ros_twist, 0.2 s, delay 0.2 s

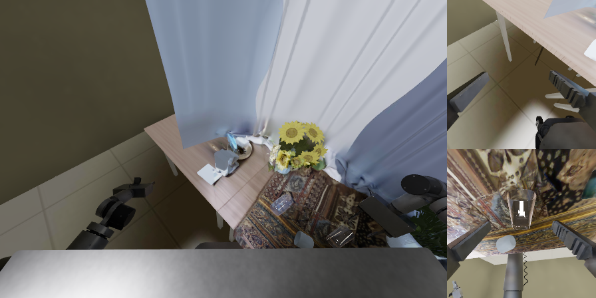R 265 -616 143, -14 28 -95, -89 -46 -1, 78. L 493 425 125, 72 0 -70, 2 -100 2, 78. Base. Camera 81 1 880, 66 -1 -75, -1 -100 0

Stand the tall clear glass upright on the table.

right_twist: {linear: {x: 0.003, y: 0.005, z: -0.014}, angular: {x: 0.00, y: -0.01, z: 0.01}}
right_gripper: {position: 0.078}
left_twist: {linear: {x: 0.000, y: 0.000, z: -0.015}, angular: {x: 0.00, y: 0.00, z: 0.00}}
left_gripper: {position: 0.077}
cmd_vel: {linear: {x: 0.000, y: 0.000}, angular: {z: 0.00}}
